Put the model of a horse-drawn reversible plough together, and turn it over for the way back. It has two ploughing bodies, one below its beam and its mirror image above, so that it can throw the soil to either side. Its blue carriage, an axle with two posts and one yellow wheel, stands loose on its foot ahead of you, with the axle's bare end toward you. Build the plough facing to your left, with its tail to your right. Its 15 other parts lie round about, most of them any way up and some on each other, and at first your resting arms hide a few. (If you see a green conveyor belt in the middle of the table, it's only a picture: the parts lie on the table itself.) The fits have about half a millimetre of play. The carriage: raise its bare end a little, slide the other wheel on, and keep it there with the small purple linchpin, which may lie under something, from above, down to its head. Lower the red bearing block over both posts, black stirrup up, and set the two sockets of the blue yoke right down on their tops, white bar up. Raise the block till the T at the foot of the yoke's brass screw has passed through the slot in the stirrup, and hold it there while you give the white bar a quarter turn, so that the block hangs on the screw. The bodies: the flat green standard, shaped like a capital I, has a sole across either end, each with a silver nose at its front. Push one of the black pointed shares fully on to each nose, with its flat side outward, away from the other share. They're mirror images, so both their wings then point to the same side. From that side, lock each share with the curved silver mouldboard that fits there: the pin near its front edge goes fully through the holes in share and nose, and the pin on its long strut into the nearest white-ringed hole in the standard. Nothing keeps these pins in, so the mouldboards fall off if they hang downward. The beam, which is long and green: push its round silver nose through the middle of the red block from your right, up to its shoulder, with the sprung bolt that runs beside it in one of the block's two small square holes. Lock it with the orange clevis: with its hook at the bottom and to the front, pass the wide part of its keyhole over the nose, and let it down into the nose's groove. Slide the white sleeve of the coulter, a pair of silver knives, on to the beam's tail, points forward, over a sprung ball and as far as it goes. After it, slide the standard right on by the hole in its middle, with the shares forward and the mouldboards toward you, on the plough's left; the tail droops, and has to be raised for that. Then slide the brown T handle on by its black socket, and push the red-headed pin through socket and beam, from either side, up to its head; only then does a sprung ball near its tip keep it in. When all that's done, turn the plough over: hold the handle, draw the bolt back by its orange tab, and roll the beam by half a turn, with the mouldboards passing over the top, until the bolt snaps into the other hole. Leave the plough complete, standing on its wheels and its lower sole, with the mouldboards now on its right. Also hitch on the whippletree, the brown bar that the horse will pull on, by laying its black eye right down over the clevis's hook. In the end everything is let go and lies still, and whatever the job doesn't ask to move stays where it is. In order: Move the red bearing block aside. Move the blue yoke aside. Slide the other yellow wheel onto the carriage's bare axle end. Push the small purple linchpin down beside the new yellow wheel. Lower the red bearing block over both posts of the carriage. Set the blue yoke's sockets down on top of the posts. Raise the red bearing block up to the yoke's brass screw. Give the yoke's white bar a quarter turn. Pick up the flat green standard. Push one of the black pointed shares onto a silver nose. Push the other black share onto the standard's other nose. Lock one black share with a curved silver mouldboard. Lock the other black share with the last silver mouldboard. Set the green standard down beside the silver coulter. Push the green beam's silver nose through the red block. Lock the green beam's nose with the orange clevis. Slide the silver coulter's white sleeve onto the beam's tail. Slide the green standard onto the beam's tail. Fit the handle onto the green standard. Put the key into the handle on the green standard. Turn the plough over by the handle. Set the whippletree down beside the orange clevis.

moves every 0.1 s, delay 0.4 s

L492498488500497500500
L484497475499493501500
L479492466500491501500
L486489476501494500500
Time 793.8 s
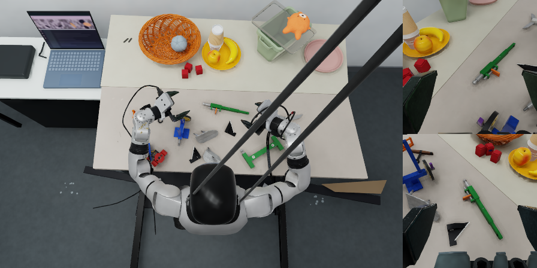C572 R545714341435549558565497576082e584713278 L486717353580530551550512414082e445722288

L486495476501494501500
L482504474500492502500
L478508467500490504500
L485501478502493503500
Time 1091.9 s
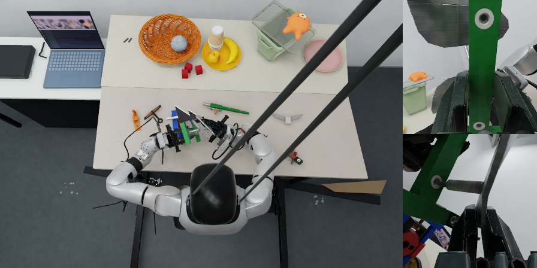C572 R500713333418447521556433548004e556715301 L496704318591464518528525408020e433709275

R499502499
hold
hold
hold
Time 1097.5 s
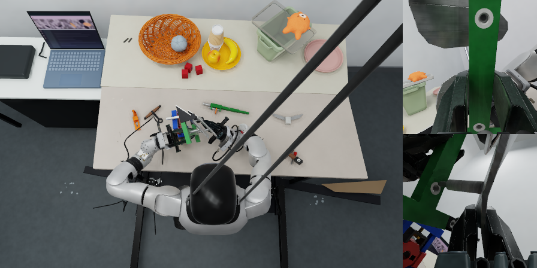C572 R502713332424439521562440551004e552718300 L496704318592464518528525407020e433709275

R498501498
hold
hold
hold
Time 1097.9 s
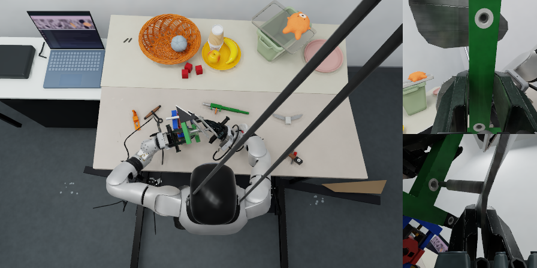C572 R502714332424439521562440550004e552718301 L496704318592464518528525407020e433709275

hold
R500501500
R499501500
R499502500
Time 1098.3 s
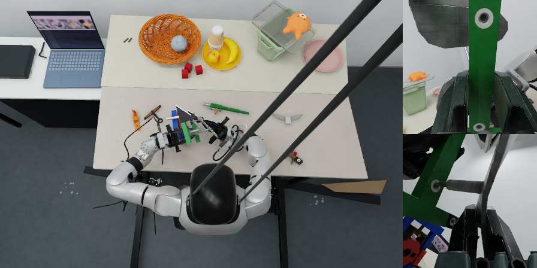C572 R502714332423439520562440551004e552718300 L496704318592464518528525407020e433709275

R500501501
hold
hold
hold
hold
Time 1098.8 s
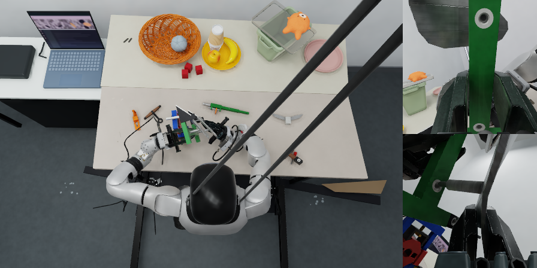C572 R502714332423439520562440551004e551718300 L496704318592464518528525407020e433709275

R499499500
R498499500
R498499500
R498500500
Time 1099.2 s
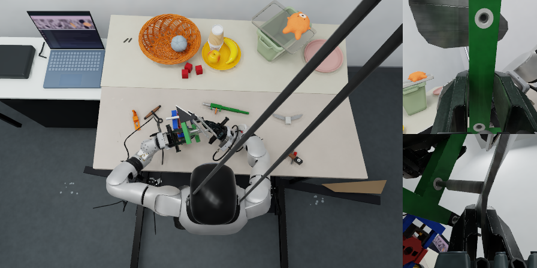C572 R502715332423439521561440551004e551718300 L496704318592464518528525407020e433709275

R498500500
R497500499e496506497
R497500500e496507497
R498500500e495506497
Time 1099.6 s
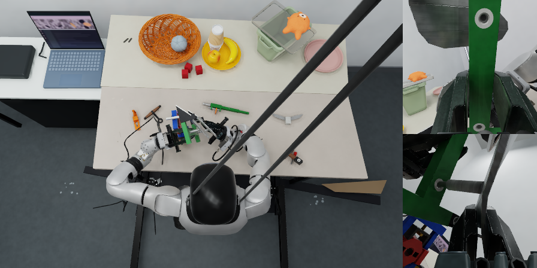C572 R501714332423439520561440551004e551719300 L496704318592464518528525407020e433709275

R497501499
R497503498
R496503498
R496503497
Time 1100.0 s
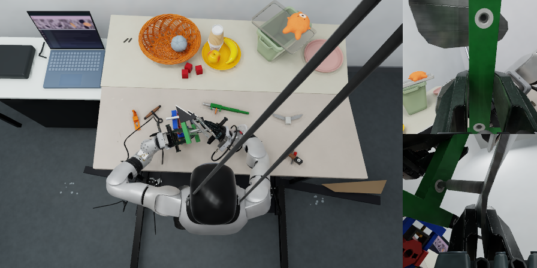C572 R501714332424439521562440551004e551720300 L496704318591464518528525407020e433709275

R496503497
R497503497e495503499
R497503497e495502500
R497503497
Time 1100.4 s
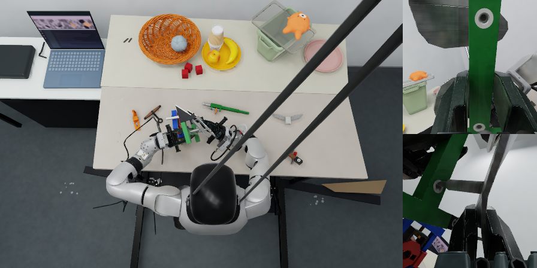C572 R500714332424438521562440550004e550720300 L496704318591464519529525408020e433709275

R497503497
R497503497
R497503498e495501500
R497502498e495501501
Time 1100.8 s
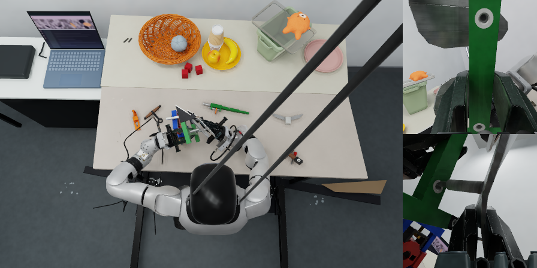C572 R500714332425438522563441550004e550721299 L496704318591464518529525408020e433709275

R498502499
R499502499
R498502498
R500501499
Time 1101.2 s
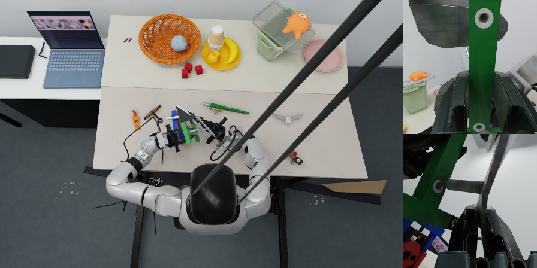C572 R500714332425438522563441550004e550721299 L496704318591464519529525408020e433709275

R501501499
R501502498501497499496
R501503498501496499496
R500504499501497499496
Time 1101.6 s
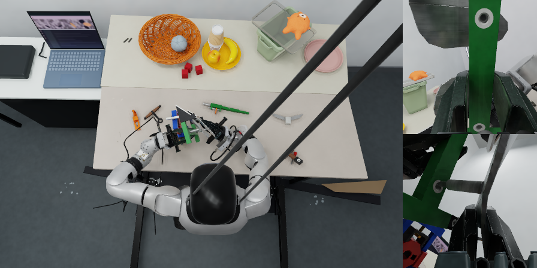C572 R500714332424438522563441550004e550721299 L496705318592464519528525407020e433709275

R498503499
R497502500
R497502499
R496502498
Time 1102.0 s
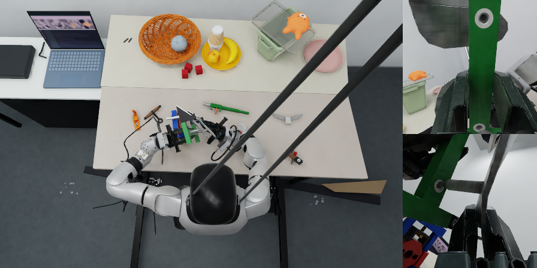C572 R501715332424438520562440551004e549720300 L496705318592464518528525407020e433709275

R496503498
R496503498
R497502498
R497502498
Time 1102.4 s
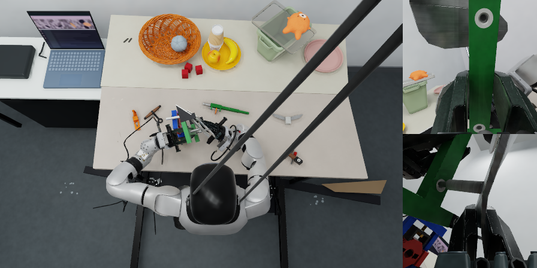C572 R500715332424438520562440550004e548721300 L496705318591464519529525408020e433709275

R497502498
R497502498
R497502499
R498502499
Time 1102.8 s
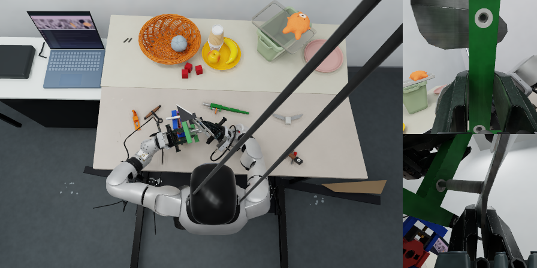C572 R500715332424438520562440551004e547721300 L496704318591464519529525408020e433709275

R498502499
R498502498
R498502498
R498502498
